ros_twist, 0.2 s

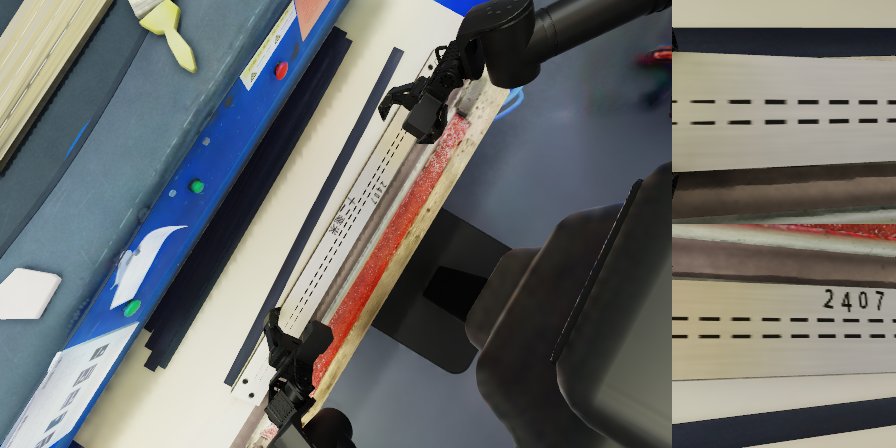R 273 -249 50, 10 31 -95, 99 0 11, 94. L 263 276 24, 29 -30 -91, -95 -1 -30, 78. Camera 268 57 861, 3 -4 -100, -85 -52 0

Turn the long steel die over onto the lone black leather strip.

right_twist: {linear: {x: 0.012, y: 0.005, z: -0.018}, angular: {x: 0.00, y: -0.61, z: -0.03}}
right_gripper: {position: 0.094}
left_twist: {linear: {x: 0.002, y: 0.001, z: -0.003}, angular: {x: 0.03, y: 0.18, z: 0.02}}
left_gripper: {position: 0.037}
